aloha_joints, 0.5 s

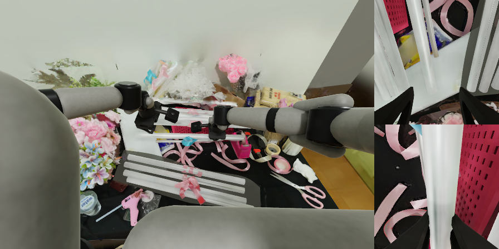R joints -50 9 -74 -62 -6 44 -41, 568 -51 74, 22 -2 -97, 97 -2 22, 20. L joints -55 56 -68 -106 -13 32 -56, 518 212 198, 21 0 -98, -97 15 -20, 53. Torso joints 675. Base. Camera 63 59 671, 70 3 -71, 3 -100 -1
[-0.967, 0.971, -1.187, -1.846, -0.231, 0.567, -0.970, 0.59, -0.871, 0.163, -1.285, -1.085, -0.108, 0.772, -0.707, 0.22, 0.675, 0.000, 0.000, 0.000]

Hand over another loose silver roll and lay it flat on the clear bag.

[-0.967, 0.971, -1.187, -1.846, -0.231, 0.567, -0.970, 0.61, -0.922, 0.209, -1.302, -1.235, -0.046, 0.848, -0.712, 0.00, 0.675, 0.000, 0.000, 0.000]
